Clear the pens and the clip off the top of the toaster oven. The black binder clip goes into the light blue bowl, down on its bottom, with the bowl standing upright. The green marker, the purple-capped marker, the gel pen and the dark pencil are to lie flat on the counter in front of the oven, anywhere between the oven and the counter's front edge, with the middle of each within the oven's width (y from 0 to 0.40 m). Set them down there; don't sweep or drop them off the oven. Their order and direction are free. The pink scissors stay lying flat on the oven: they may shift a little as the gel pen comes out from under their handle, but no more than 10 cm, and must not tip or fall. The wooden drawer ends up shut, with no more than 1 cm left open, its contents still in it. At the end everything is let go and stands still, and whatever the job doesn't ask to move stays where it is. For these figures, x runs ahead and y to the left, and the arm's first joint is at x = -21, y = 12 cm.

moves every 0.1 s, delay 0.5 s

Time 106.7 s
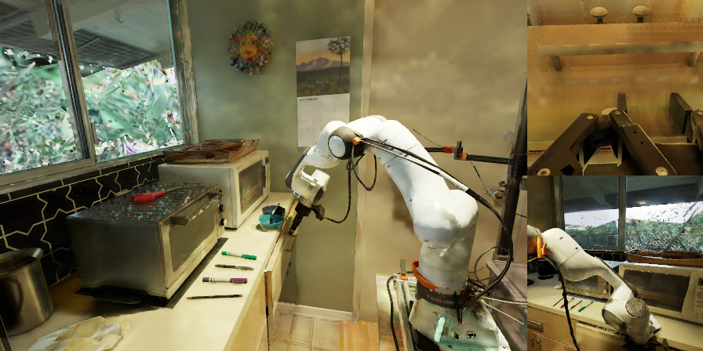C513 R529649560456589511472498404045e577521461

R495501509502503500500
R498501509503503500500
R500501508503503500500
R501501507502503500500
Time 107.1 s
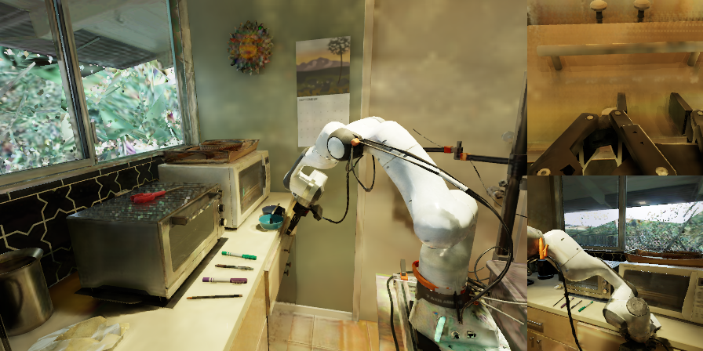C513 R526649560455589511472497404045e576523461

R500501506502503500500
R500501505
R499500503
R499500502
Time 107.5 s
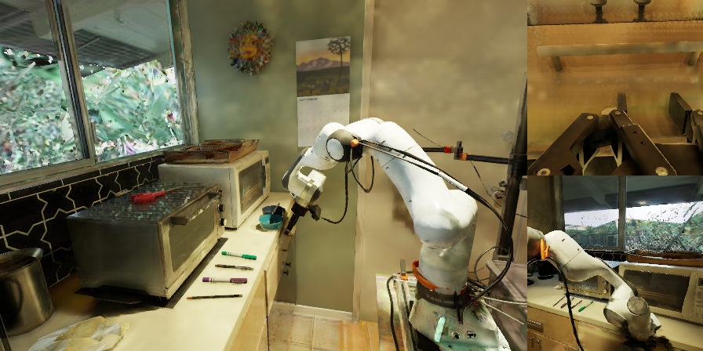C513 R524649561455589511472498404045e576523462

hold
R513496497500500501540
R528492493500500501540
R530491492500499500540
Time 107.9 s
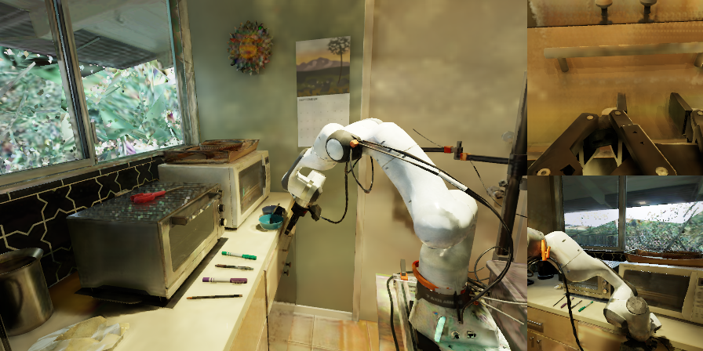C513 R525649562456589513470499405045e575524462

R540475485500498500531
R546459479500497500523
R542441476500497500514
R537430474499496500505
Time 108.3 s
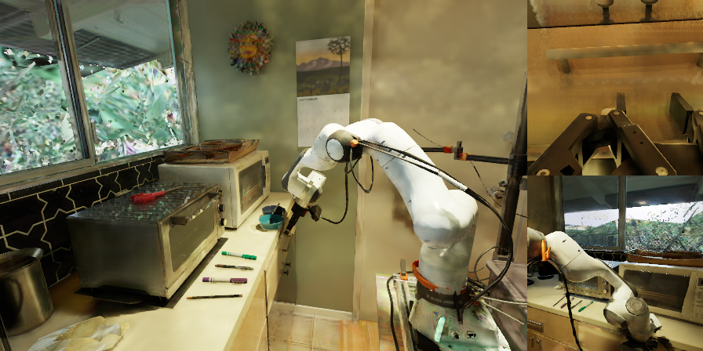C513 R525649563456588514468499405051e576524462

R526445472498495500500
R518466471496496499500
R514488472495497498500
R512501474495497497500
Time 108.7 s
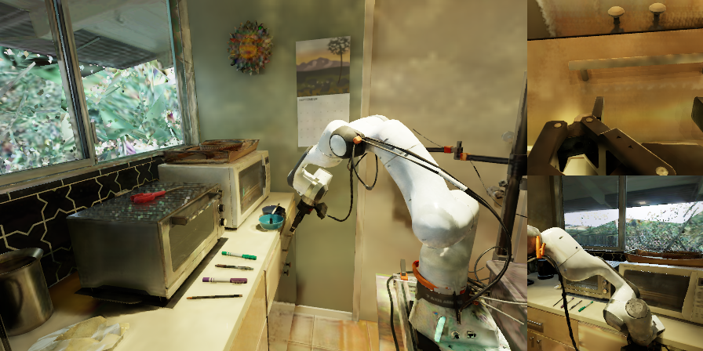C513 R533645565456588517466501406085e580520461

R512505477495497497500
R511504480496497498500
R509500484497498499500
R506496489
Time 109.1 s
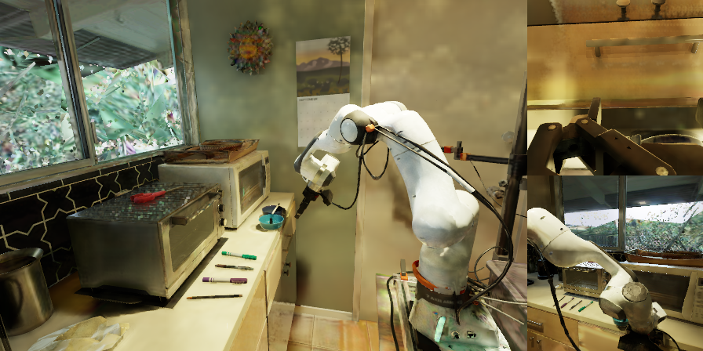C513 R538628565454587519467503406088e586510455

R503494494
R501495497
R500498500
hold
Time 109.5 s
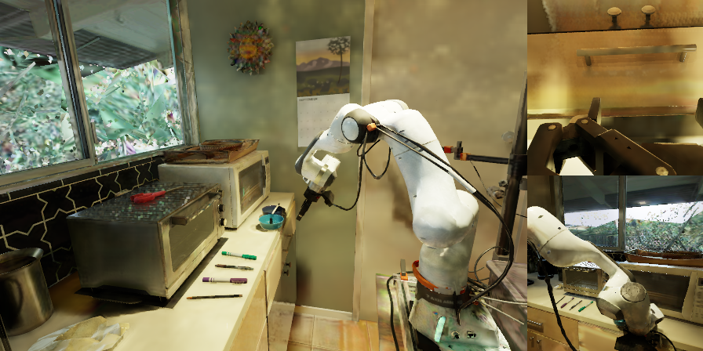C513 R540630561455588515469501405088e587509454

R499503502
R499503502
R499503503
R499503503
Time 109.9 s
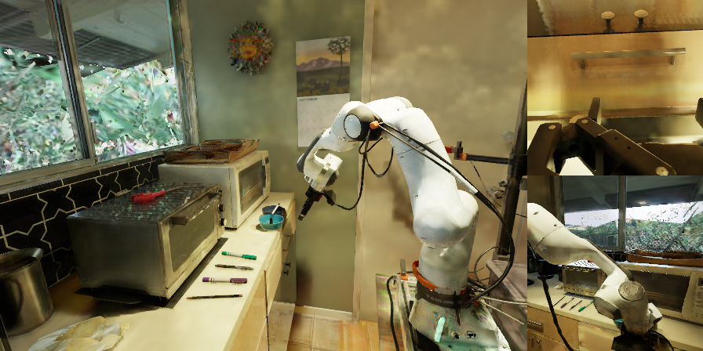C513 R541629558455588514469499405088e588507452

R499502503
R499502503
R499502503
R499502503
R499502503
R499501503
R499500503
R499500503
R499499502
hold
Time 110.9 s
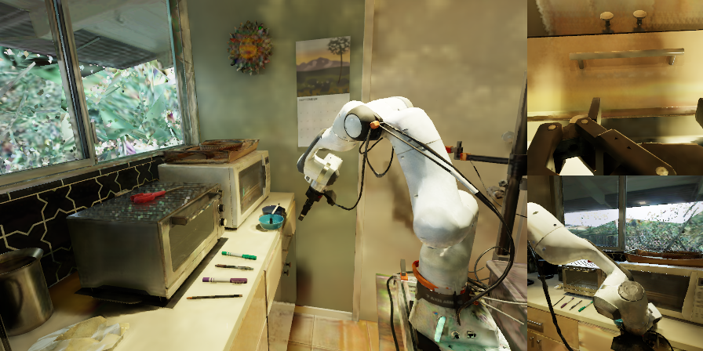C513 R541629558455588514469499405088e588507452

hold
hold
hold
hold
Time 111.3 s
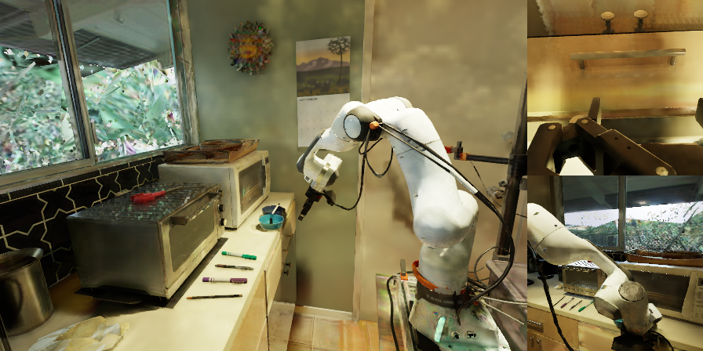C513 R541629558455588514469499405088e588508452

hold
hold
hold
hold
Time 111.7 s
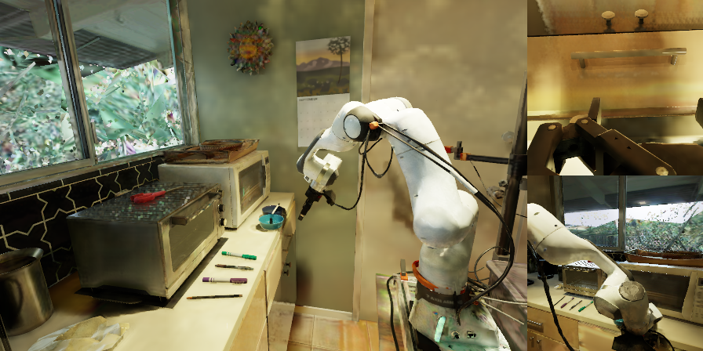C513 R541629558455588514470500405088e588508453

hold
hold
hold
hold
